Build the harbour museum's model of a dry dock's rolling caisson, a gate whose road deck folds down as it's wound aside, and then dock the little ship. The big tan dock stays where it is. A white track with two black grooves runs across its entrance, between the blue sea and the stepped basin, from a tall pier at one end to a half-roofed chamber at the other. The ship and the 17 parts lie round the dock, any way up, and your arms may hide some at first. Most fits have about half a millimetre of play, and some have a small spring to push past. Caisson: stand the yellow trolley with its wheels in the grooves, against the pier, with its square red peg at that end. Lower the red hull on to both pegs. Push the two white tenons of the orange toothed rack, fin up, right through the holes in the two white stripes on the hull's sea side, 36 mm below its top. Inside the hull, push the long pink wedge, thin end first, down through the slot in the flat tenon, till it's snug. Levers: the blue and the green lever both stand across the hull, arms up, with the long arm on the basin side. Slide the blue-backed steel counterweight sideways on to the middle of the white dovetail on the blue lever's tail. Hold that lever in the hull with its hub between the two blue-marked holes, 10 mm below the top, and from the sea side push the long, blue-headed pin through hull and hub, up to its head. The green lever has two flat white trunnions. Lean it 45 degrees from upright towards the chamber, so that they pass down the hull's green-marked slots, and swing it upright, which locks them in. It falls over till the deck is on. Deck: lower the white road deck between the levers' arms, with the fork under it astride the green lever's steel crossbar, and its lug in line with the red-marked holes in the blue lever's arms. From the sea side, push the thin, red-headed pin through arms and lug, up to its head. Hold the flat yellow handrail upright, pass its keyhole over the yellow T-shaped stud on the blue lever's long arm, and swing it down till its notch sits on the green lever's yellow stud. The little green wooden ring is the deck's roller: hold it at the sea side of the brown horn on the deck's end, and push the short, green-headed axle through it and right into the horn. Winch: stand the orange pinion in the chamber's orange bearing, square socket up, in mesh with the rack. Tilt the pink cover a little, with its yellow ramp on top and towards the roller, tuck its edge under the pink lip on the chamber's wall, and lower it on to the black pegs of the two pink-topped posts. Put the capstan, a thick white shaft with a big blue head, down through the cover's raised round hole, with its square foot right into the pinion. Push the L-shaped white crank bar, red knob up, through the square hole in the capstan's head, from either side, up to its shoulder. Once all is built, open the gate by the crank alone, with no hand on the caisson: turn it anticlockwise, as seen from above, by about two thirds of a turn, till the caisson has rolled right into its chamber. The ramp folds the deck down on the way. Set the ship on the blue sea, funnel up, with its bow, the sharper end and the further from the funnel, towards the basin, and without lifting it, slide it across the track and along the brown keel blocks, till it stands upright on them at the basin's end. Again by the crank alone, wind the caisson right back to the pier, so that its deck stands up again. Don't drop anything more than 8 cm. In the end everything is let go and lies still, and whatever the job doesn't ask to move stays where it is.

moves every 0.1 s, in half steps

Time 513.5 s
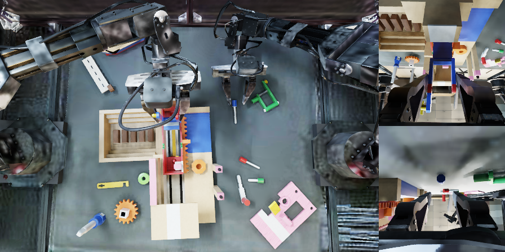C584 R537665287503550414600499503037 L489631267503571430600501505044

L500508506
L499504504
L497502505
L497500505
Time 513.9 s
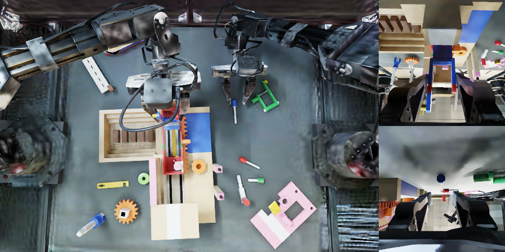C584 R537665287503550414600499503037 L489632267503572430600501505044

L499500504
L499498504
L499498504
L499498504
L499498504
L499498504
L499498504
L499498504
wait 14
L500500500
L500504500
L500504500
